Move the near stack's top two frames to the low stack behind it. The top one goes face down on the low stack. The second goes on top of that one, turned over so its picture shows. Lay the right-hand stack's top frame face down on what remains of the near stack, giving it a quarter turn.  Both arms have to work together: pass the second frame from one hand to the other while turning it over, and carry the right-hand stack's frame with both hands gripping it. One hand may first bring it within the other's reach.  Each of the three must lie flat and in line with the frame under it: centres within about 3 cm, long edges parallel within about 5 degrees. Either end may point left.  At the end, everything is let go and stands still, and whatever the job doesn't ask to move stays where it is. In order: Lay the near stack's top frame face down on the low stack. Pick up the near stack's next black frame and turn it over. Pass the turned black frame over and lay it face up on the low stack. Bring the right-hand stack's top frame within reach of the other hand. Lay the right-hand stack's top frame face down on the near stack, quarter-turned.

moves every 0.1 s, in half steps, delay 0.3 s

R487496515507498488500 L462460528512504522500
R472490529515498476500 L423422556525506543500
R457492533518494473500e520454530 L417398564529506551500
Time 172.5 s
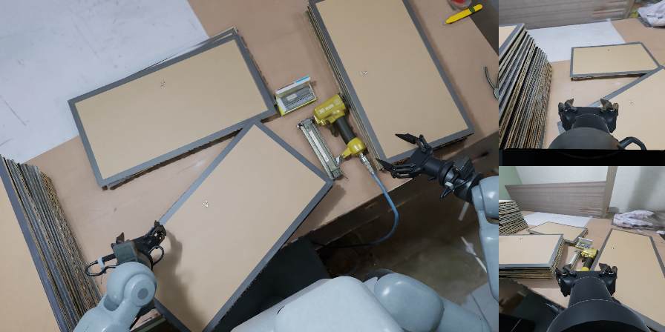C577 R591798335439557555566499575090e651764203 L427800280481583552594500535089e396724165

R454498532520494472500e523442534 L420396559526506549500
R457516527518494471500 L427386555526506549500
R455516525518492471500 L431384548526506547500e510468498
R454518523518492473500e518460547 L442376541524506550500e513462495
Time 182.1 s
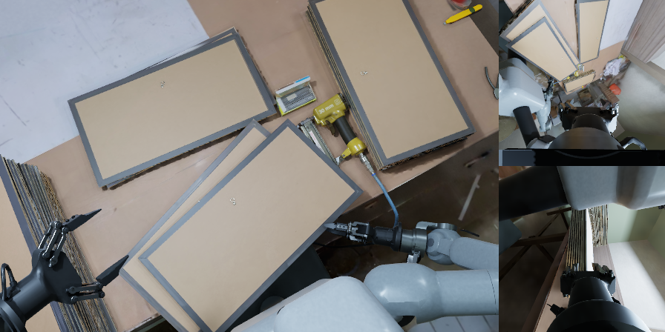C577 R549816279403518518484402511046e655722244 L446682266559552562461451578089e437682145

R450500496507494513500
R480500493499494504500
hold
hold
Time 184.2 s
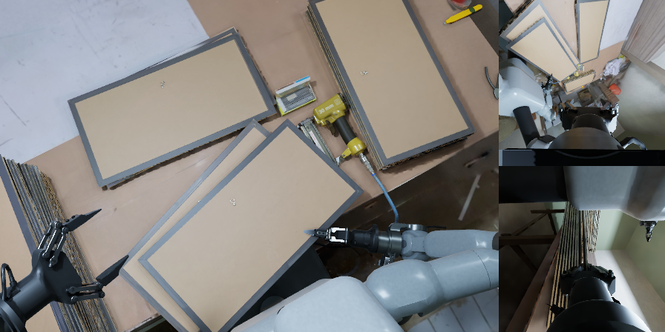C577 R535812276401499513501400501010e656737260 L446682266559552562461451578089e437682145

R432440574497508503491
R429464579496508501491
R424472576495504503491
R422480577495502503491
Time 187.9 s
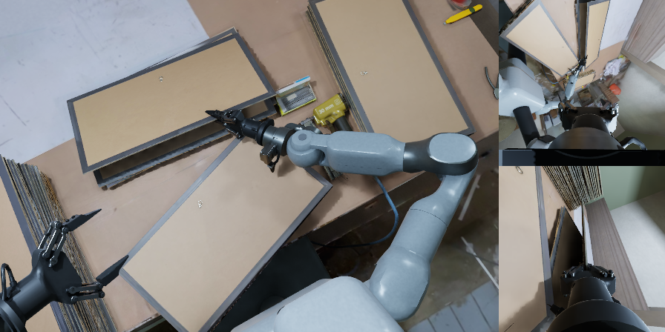C577 R467806362414528542486407535010e618753312 L446682266559552562461451578089e437682145

R504504499471502484540
R502508501471502484539
R499508506470502487526
R498514517470502487511
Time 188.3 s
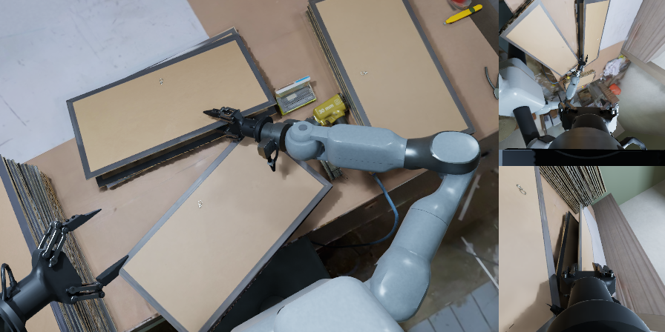C577 R468811358418547532476420556063e617751312 L446682266559552562461451578089e437682145

R495520522471502484500
R491526523471502484500
R489528523470500487500
R495530520470500485500
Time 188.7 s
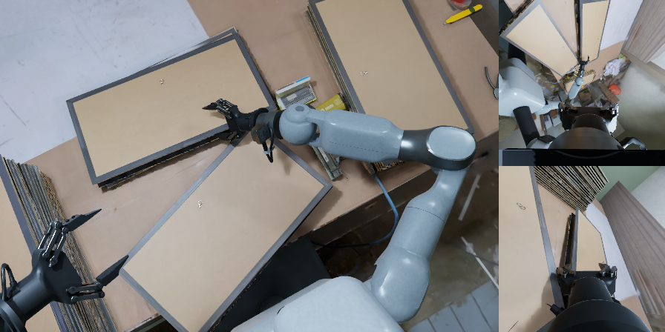C577 R467815358424562519468439572089e611749315 L446682266559552562461451578089e437682145

R501532514469502483500
R502504501483502490500
R507476494495502497500
R513462486
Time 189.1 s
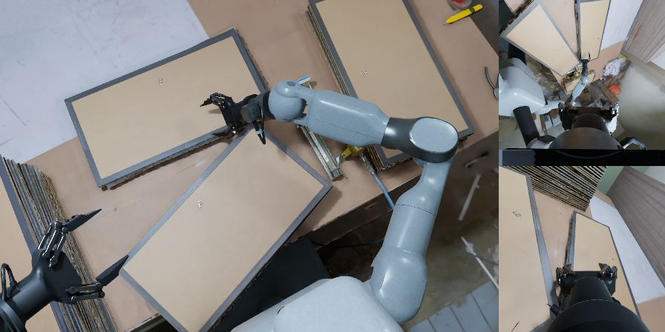C577 R466820361430571503463460584090e603747319 L446682266559552562461451578089e437682145

R518464489
R527440493
R536416495
R548436468511498510500
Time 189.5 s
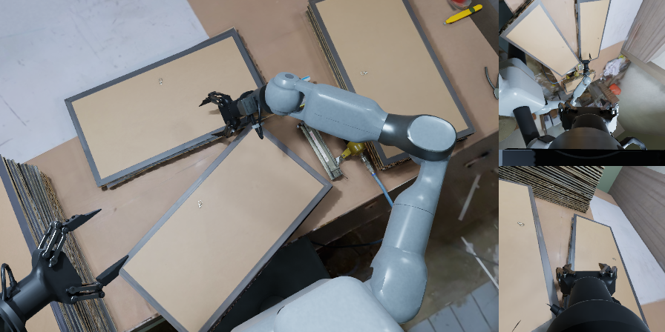C577 R466814359430572502463461585090e604745319 L446682266559552562461451578089e437682145

R556474435520492522500
R570512409518490524500
R575522412516492523500
R575522410515494519500
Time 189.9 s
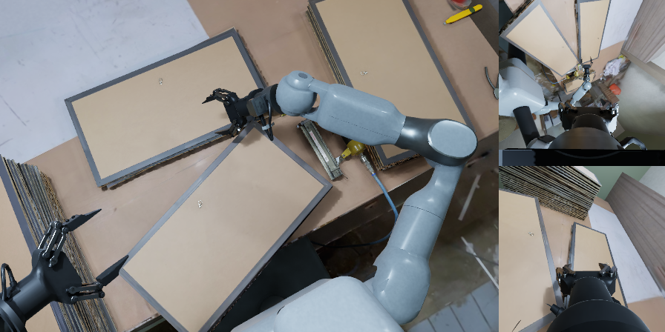C577 R470800353426567504463454581090e612743314 L446682266559552562461451578089e437682145

R573516412514496517500
R571514411514494517500
R571516413514496517500
R571518413514498515500
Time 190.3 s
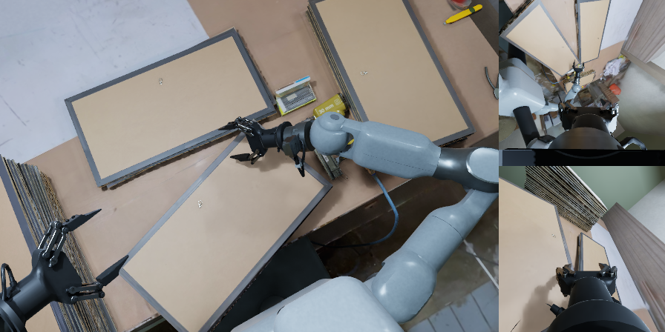C577 R483800332413549507469434568090e635748297 L446682266559552562461451578089e437682145

R571518411514496513500
R567516414511496512500
R566516416511498510500
R566512414508498508500
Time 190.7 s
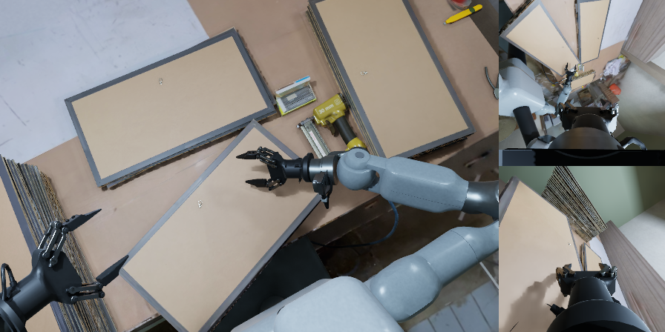C577 R494799313406534507476421556090e649748278 L446682266559552562461451578089e437682145

R563510413505498505500
R564510416507498502500
R565510418507498502500
R571518427506498501500
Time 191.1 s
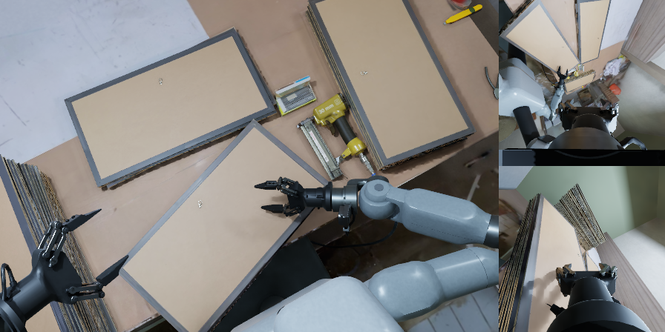C577 R506798294403525505480414547090e657743257 L446682266559552562461451578089e437682145

R576526432506498499500
R576550450505500495500
R576570467504500491500
R570588493505500486500
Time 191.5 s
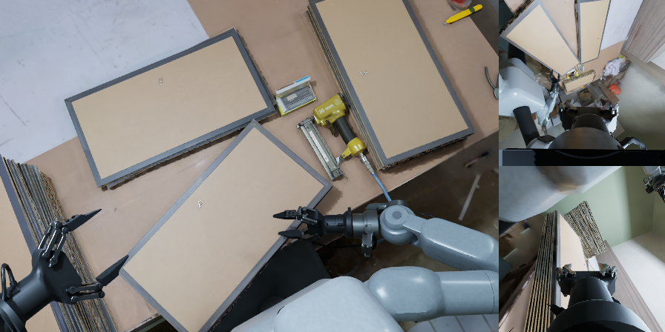C577 R518799276402521500481410539090e659736238 L446682266559552562461451578089e437682145

R562598516504500485500
R534564514502500491500e502498543
R512528505e500490533
R505514495
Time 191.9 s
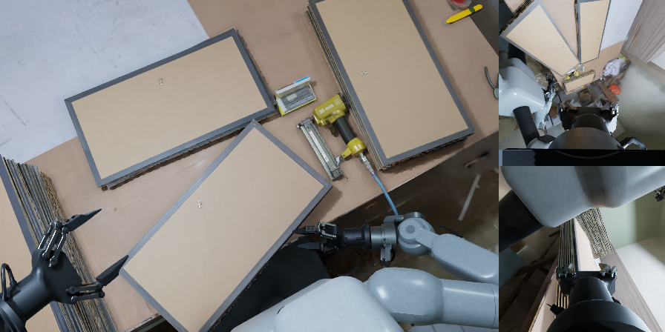C577 R529811272403526500476410536090e658733230 L446682266559552562461451578089e437682145

R506510501
R505510503
R505510503
R505510503
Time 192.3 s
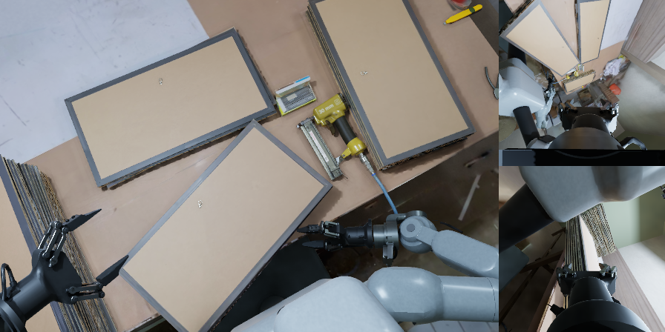C577 R532816273404527499475410536090e658733234 L446682266559552562461451578089e437682145

R505510503
R505510503
R504508501
R502504500
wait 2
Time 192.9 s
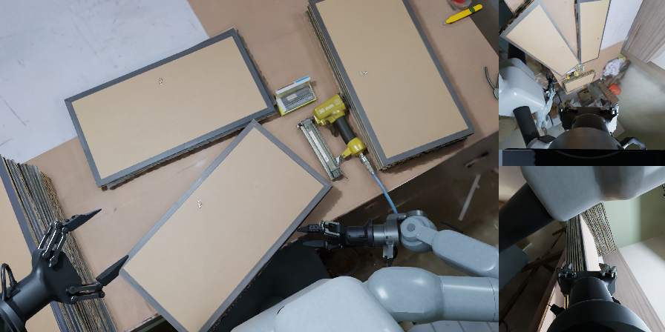C577 R532816273404528500474410535090e658733235 L446682266559552562461451578089e437682145

R487518505500500490500
R472532511500500482500
R461528508500498484500
R460530506500498484500
R473528500500498492500e497512556
R486522495e495510548
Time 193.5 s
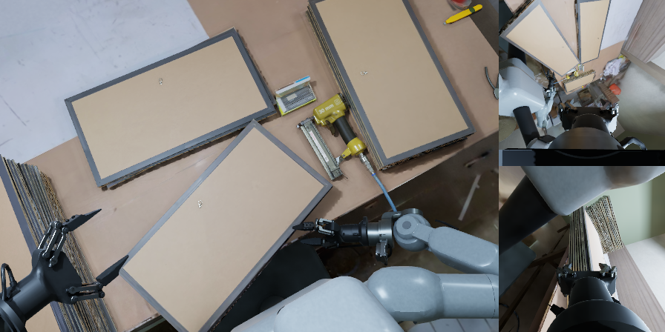C577 R529822276407537501466413536090e659734239 L446682266559552562461451578089e437682145

R499526494
R501522496
R501522498
R506524499
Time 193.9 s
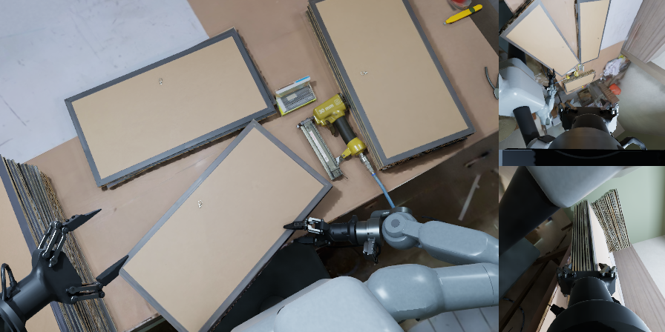C577 R525827276409541501462415536090e658736248 L446682266559552562461451578089e437682145

R512528497
R517532496501500494500
R523534492500498492500
R529534491498498492500
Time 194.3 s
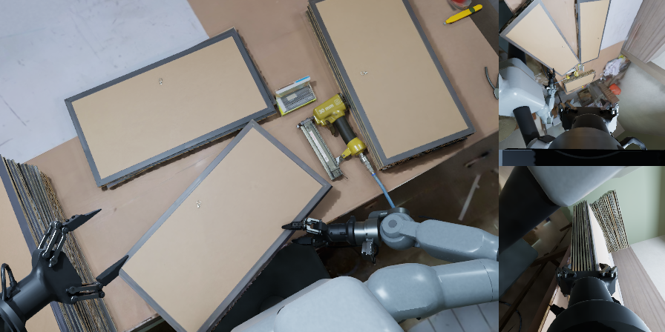C577 R524827276408538500464414536092e658737251 L446682266559552562461451578089e437682145

R539534484498500492500
R547534482498500490500
R552532483498502490500
R554532485500502490500
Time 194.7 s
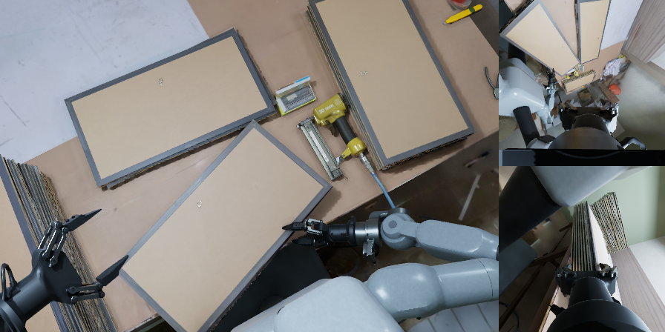C577 R524827275407537500465413534093e658737251 L446682266559552562461451578089e437682145

R554532487498502490500
R554532487498502490500
R554532487500502490500
R554532487500502490500
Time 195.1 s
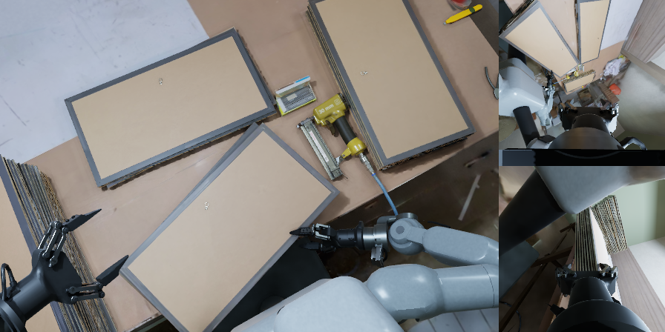C577 R530827272407537500465413535093e658733245 L446682266559552562461451578089e437682145

R552532487498502490500
R500500500500500500500
R500500500500500500500
R501504498
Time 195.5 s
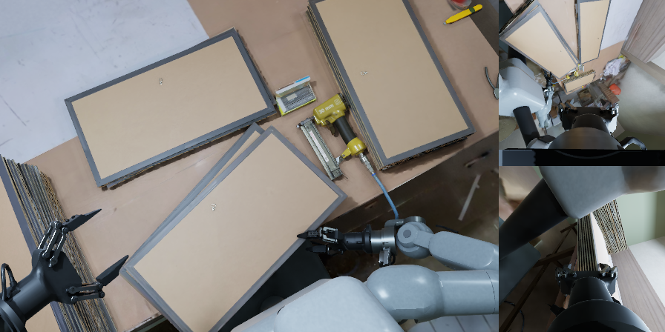C577 R535827269407537499465413534091e658731241 L446682266559552562461451578089e437682145

R506504499
R506504499
R506492499
R504480501
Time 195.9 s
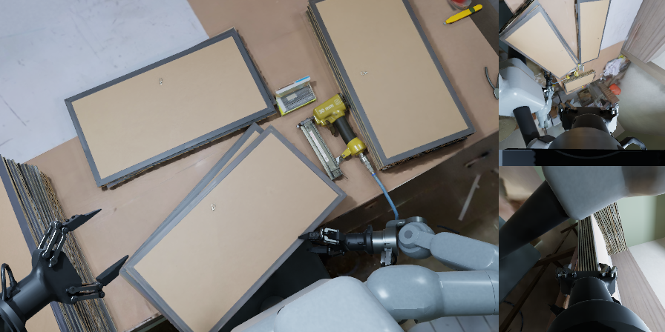C577 R535827269407537499465413534091e658730240 L446682266559552562461451578089e437682145

R502482501
R502494501e498490500
Re499494506
hold
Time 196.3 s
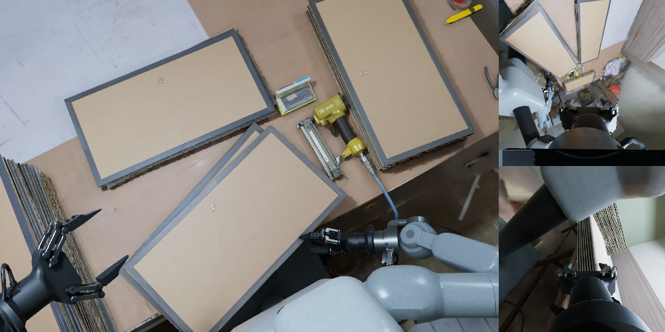C577 R535825269407537499465413534090e658729238 L446682266559552562461451578089e437682145

hold
hold
R486490495498500499500
R473482490495498497500
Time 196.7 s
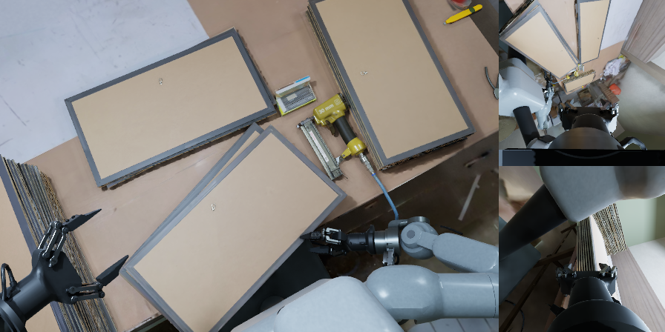C577 R536825269407537499465413534090e658728239 L446682266559552562461451578089e437682145

R468502485494498499500
R470530489494498499500e500528568
R483534488e499524562
R493524487
R501520494
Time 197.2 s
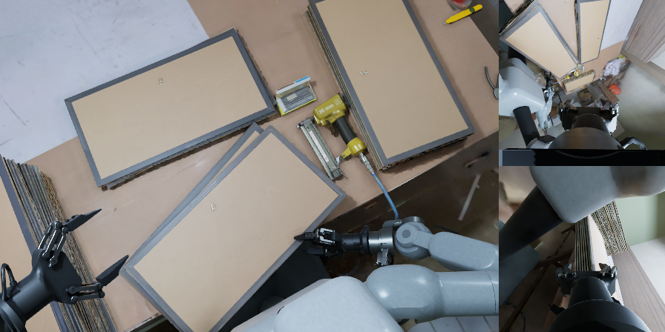C577 R531825268408539499464414537090e658729241 L446682266559552562461451578089e437682145

R505524495
R511528495
R517532494
R525534492501498494500
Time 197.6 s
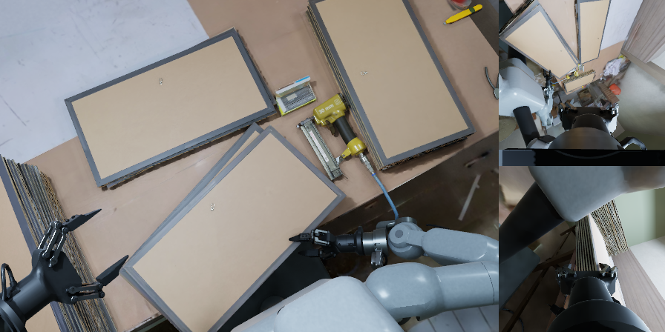C577 R528827267407536497466414538092e658732250 L446682266559552562461451578089e437682145

R530534489500498492500
R536534487498500490500
R542532486498500490500
R544532487498500490500
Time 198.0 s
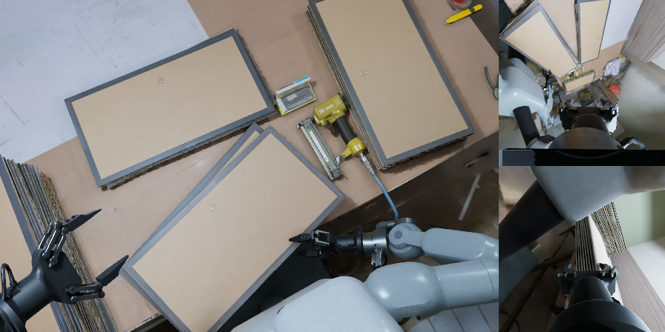C577 R528827267406534497467413537093e657733251 L446682266559552562461451578089e437682145

R545532489500500490500
R543524490500502490500
R541516492498502490500
R535504493498502490500
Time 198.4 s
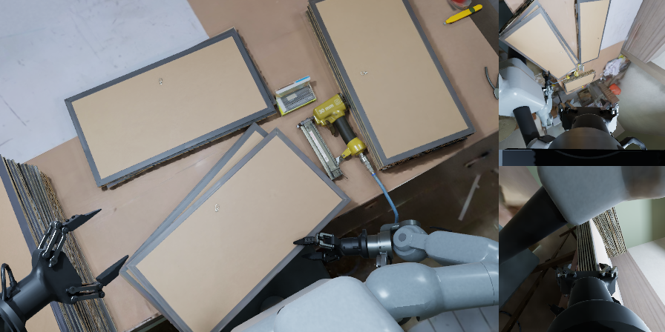C577 R532827265406534496467413537092e657731248 L446682266559552562461451578089e437682145

R528494497500500492500
R516496500e493474489
R507498502e497486505
hold
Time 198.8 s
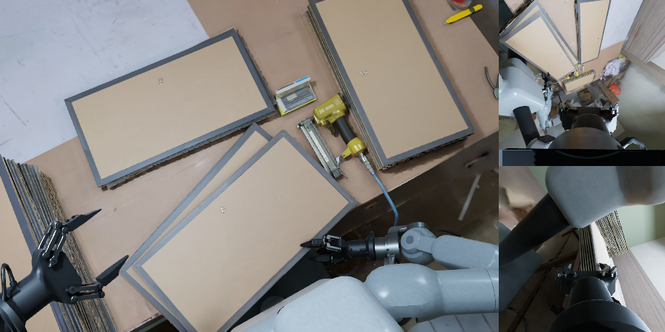C577 R537827263407537496464415538091e657727243 L446682266559552562461451578089e437682145

hold
hold
hold
R500478498511504510460
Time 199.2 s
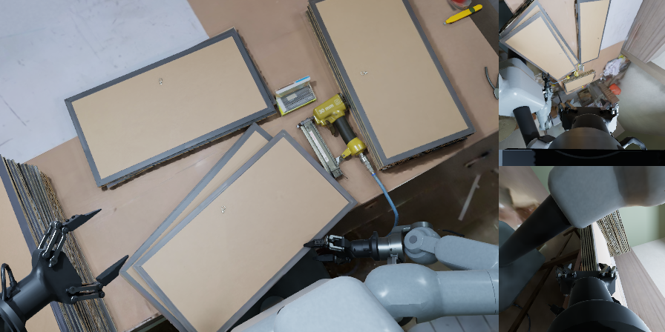C577 R539827263408539496463415537090e656724242 L446682266559552562461451578089e437682145

R500454498521508518460
R498462500521512520466
R491476506521512520485
R487490505521510520495
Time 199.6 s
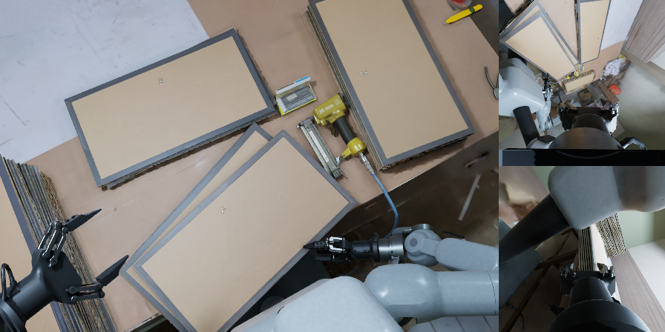C577 R538822263405533501469410531060e657724240 L446682266559552562461451578089e437682145

R481496505524508521500
R477502506522508521500
R475504506521506520500
R468504512521504518500
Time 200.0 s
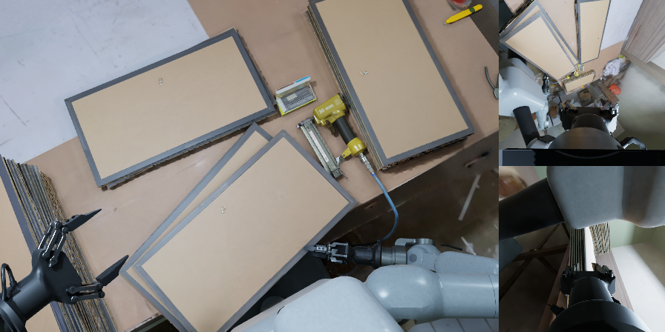C577 R536818265402517513485402516046e658730241 L446682266559552562461451578089e437682145

R460504522519504518500e490580587
R473502515511502512500e491550564
R487502499
hold
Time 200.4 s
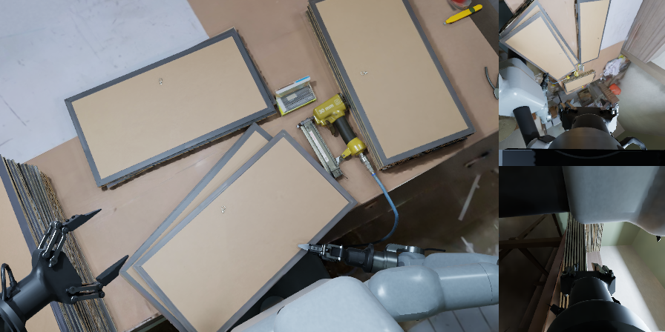C577 R530818269402501522499400501046e658743250 L446682266559552562461451578089e437682145

hold
hold
hold
hold
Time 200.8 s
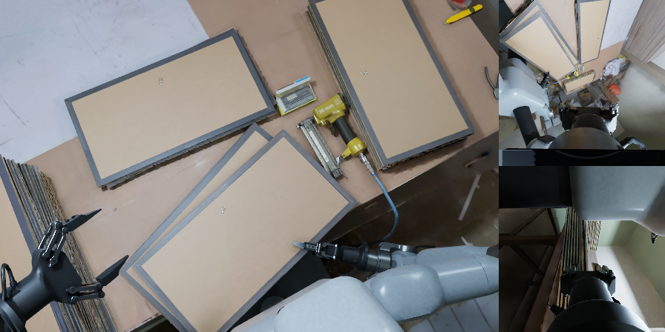C577 R529819268402499520501400500046e658748256 L446682266559552562461451578089e437682145

R500500500500500500460
R498500500500500500460
R498500500500500500467
R498500500500500500487
R498502500500500498491
R498502500500500498491
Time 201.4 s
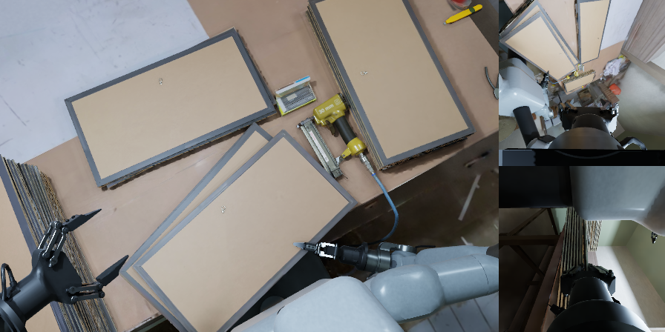C577 R528818269402499520501400500010e658748256 L446682266559552562461451578089e437682145

R498502500500500500491
hold
hold
hold
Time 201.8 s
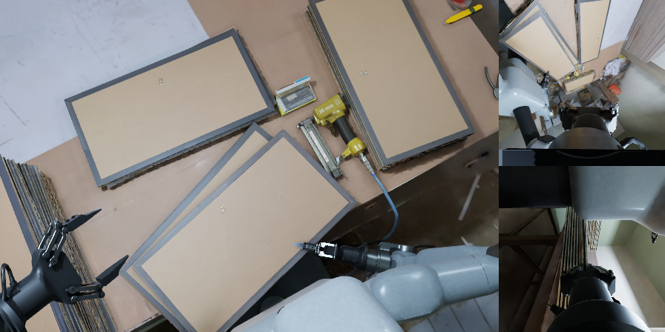C577 R528818269402499521501400500010e658748256 L446682266559552562461451578089e437682145

hold
R500490500500500502491
R500476500501500504491
R500450500
R498424500
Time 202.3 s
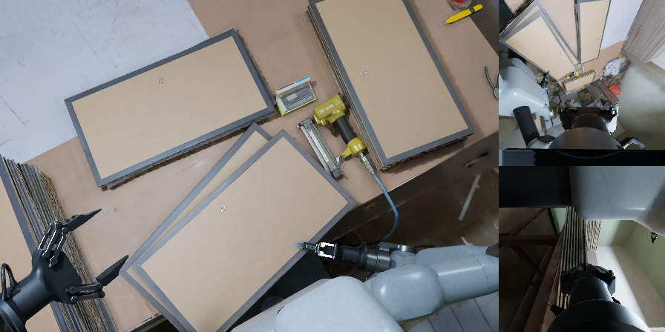C577 R528818269402499520501400500010e658747255 L446682266559552562461451578089e437682145

R495408530497498505491
R497408564493498504491
R503396571496500501491
R504386561498502500491
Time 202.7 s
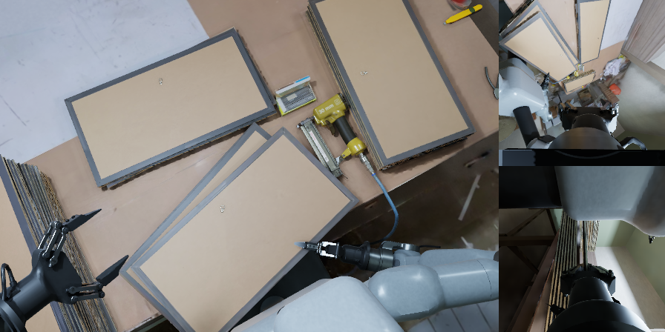C577 R528811269402499519501400502010e658741250 L446682266559552562461451578089e437682145

R505382552498504500491
R504382550496502499491
R497384546496500499491
R491388547498498499491
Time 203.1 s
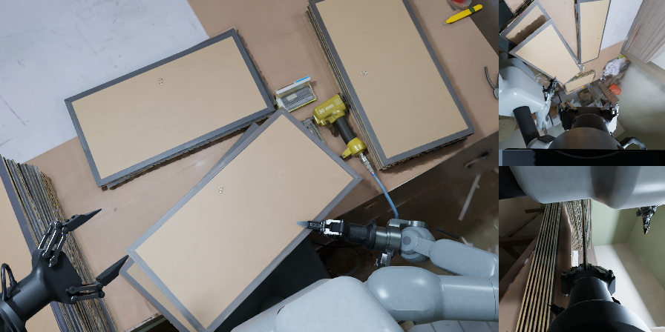C577 R529793282402502518499400509010e657729233 L446682266559552562461451578089e437682145

R473400550496494499491e488458517
R457408554496492501491e497468556
R443420553492488502491
R437426554493486504491
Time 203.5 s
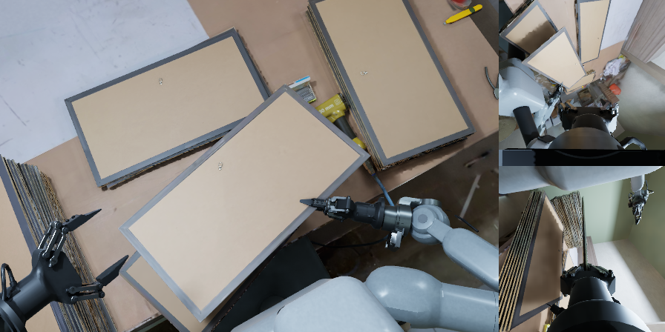C577 R528773294402506519497401515010e654720224 L446682266559552562461451578089e437682145

R441418555495488503491
R447410552495488503491
R458400549495490503491
R467396549495494503491e504538559
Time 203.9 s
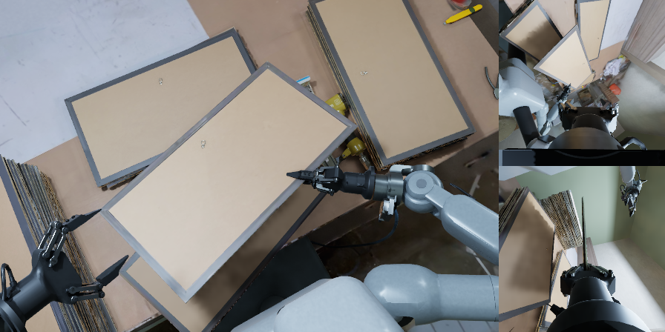C577 R519759307401508513495403522010e655718238 L446682266559552562461451578089e437682145

R478392553495496505491e505550556
R485384555496494507491
R495382563493492512491
R502392569488488517491
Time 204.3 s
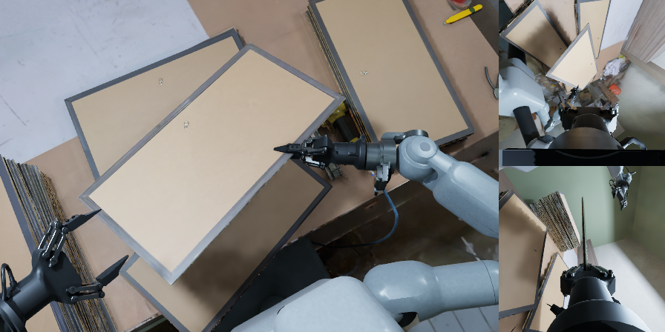C577 R512743318401511508492405529010e655723252 L446682266559552562461451578089e437682145

R508410574483484525491e477600607
R508424576482482529491e463616612
R505436571483478533491
R503440565486478534491
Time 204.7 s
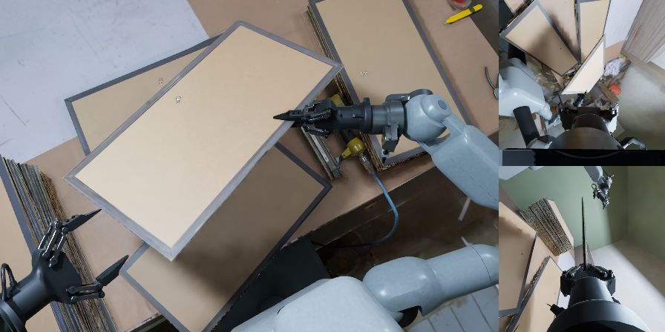C577 R512726330400506500494407537010e653734267 L446682266559552562461451578089e437682145

R502454549486476534491
R501460537488476534491
R497466515487476532491e432582558
R496476499487474530491e431582548
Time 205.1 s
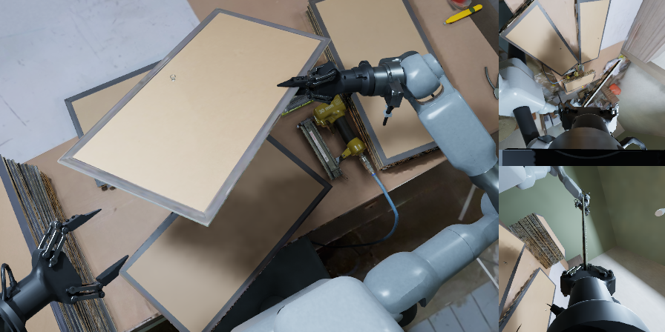C577 R513717345403485483505413549010e642756288 L446682266559552562461451578089e437682145

R496480476487472530491
R493488465488472526491
R489502447487470522491e446570515
R485510438486468520491e442582508
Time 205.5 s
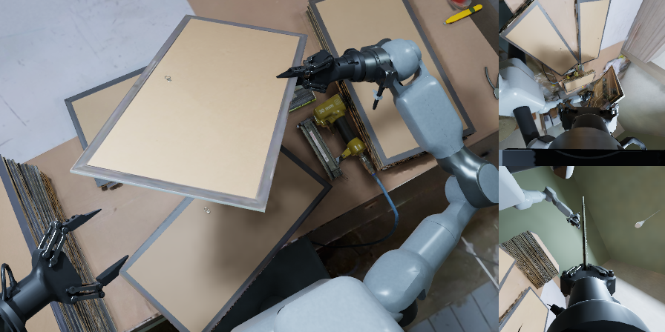C577 R513715345412466467510419558010e630771298 L446682266559552562461451578089e437682145

R481526429484468518491
R477536423483468514491
R477554421483470508491
R475564424485472506491e454582472
